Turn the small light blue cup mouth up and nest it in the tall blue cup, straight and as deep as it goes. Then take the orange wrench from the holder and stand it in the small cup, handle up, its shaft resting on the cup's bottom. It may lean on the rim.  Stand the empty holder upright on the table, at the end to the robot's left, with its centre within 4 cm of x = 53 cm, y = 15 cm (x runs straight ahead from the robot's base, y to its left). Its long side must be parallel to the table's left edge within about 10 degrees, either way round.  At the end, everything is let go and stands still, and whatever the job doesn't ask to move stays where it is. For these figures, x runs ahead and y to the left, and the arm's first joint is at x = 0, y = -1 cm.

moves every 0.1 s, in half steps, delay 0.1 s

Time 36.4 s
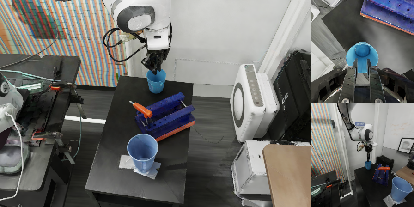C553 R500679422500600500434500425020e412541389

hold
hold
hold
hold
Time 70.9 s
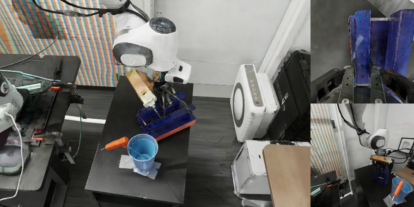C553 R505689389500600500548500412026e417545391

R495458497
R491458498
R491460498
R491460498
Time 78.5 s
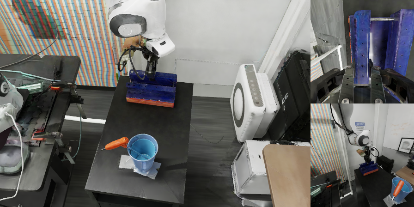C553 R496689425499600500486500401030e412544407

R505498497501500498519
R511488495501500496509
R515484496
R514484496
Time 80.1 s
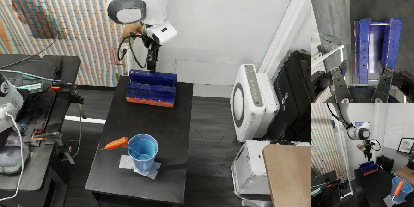C553 R498673425501600502487502401070e404537403

R464396495495504503514
R470438496495504503506
R478472495495506503500
R482496496495506503500
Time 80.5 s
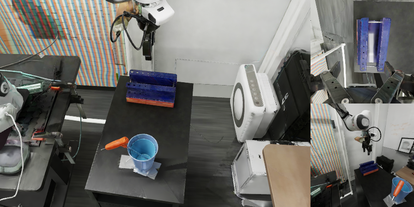C553 R495657425501600503488503401088e394531399

R486506495493506504500
R491506496493506504500
R493502498494506502500
R498500499494504502500
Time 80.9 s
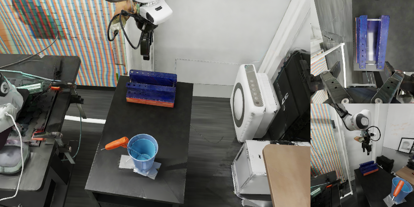C553 R493657425500600502487502401088e393530398

R498500501
hold
hold
R504500499
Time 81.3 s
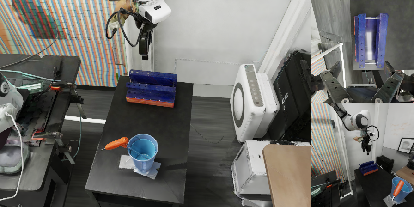C553 R492657425500600500486500401088e393530399

R504500499
R504500501
R504500501
R504500501
R504500501
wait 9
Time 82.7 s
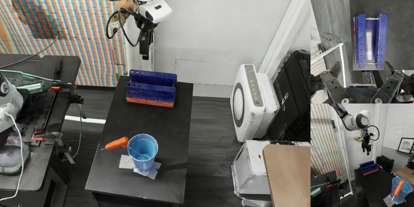C553 R493657425500600500485500401088e393531399

hold
hold
hold
hold
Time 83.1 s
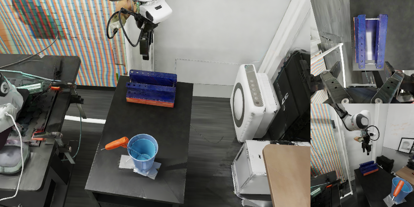C553 R493657425500600499485499401088e394531399

hold
hold
hold
hold
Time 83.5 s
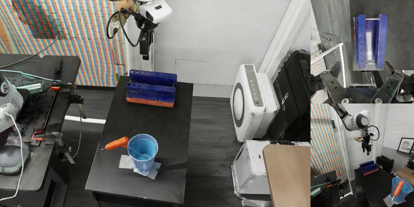C553 R493657425500600499485499401088e394531399

done
